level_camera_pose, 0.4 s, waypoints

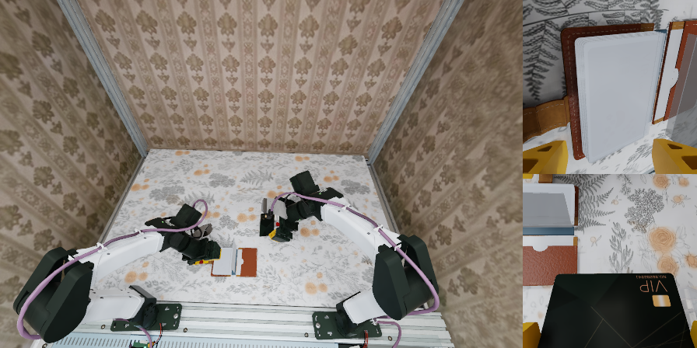R 47 698 382, -65 76 9, 5 -9 100, 84. L -161 789 292, 52 85 -4, 85 -52 2, 48. Camera 837, 1 76 65, 100 -1 0
R512675346435576509505491600084 L460697323552585496585448502048

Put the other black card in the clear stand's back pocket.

R526678355471596499495500600083 L462697324556583498583444499048
